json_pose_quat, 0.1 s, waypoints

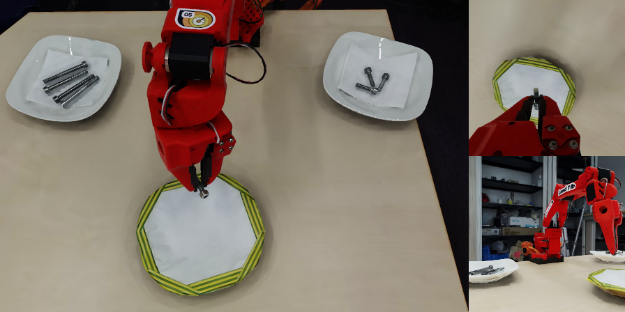R 280 -18 72, 22 -3 -98, -43 89 -12, 5. Camera 460 10 457, -47 0 -88, 0 100 0
{"arm": {"position": [0.280, -0.018, 0.072], "rotation": [0.104, -0.227, 0.968, -0.038], "gripper": 0.005}}

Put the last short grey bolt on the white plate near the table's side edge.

{"arm": {"position": [0.280, -0.015, 0.075], "rotation": [0.109, -0.227, 0.967, -0.040], "gripper": 0.000}}
